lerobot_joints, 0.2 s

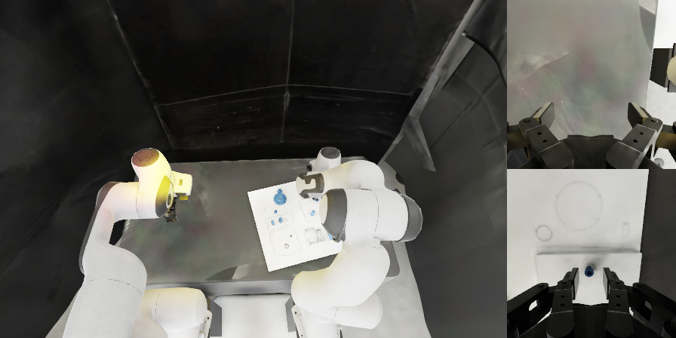R joints -20 12 10 -141 -10 150 -57, 458 -333 63, -6 -4 -100, 18 -98 2, 30. L joints 0 -41 -1 -153 1 112 45, 331 248 311, 1 2 -100, -100 3 -1, 85. Camera -85 -27 1222, 52 -1 -85, -5 -100 -2
{"right_j1.pos": -20.2, "right_j2.pos": 12.1, "right_j3.pos": 10.2, "right_j4.pos": -141.5, "right_j5.pos": -9.9, "right_j6.pos": 150.0, "right_j7.pos": -56.9, "right_grip.pos": 35, "left_j1.pos": -0.3, "left_j2.pos": -41.4, "left_j3.pos": -1.0, "left_j4.pos": -152.7, "left_j5.pos": 0.6, "left_j6.pos": 111.8, "left_j7.pos": 45.2, "left_grip.pos": 100}

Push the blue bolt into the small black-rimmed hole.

{"right_j1.pos": -21.4, "right_j2.pos": 11.2, "right_j3.pos": 11.1, "right_j4.pos": -142.2, "right_j5.pos": -7.2, "right_j6.pos": 149.7, "right_j7.pos": -60.5, "right_grip.pos": 36, "left_j1.pos": -0.3, "left_j2.pos": -41.4, "left_j3.pos": -1.0, "left_j4.pos": -152.7, "left_j5.pos": 0.6, "left_j6.pos": 111.8, "left_j7.pos": 45.2, "left_grip.pos": 100}
